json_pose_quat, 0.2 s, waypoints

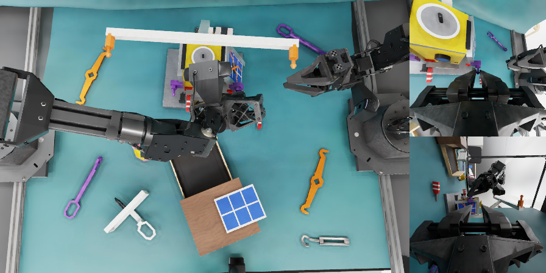R 91 -199 143, -26 97 -2, 1 2 100, 25. L 72 -81 114, 61 -38 -69, -6 -90 43, 8. Camera -150 0 778, 20 -1 -98, -2 -100 0
{"right": {"position": [0.091, -0.199, 0.143], "rotation": [0.097, 0.086, -0.708, -0.694], "gripper": 0.025}, "left": {"position": [0.072, -0.081, 0.114], "rotation": [0.221, 0.919, 0.044, 0.323], "gripper": 0.008}}

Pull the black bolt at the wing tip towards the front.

{"right": {"position": [0.094, -0.200, 0.141], "rotation": [0.099, 0.073, -0.710, -0.694], "gripper": 0.026}, "left": {"position": [0.069, -0.083, 0.111], "rotation": [0.302, 0.899, 0.066, 0.312], "gripper": 0.000}}
